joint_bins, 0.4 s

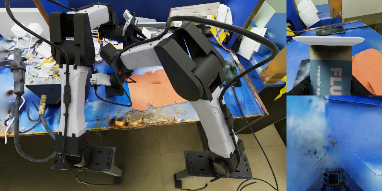R joints 50 128 90 -32 -25 -49, 262 188 14, -12 50 -86, 98 22 -1, 16. L joints -5 141 121 -78 77 103, 442 26 153, -13 -97 -22, -98 15 -9, 37. Camera -75 1 562, 53 5 -85, 5 -100 -3

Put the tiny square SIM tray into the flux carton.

122 91 103 120 132 124 27 128 128 128 128 128 128 93
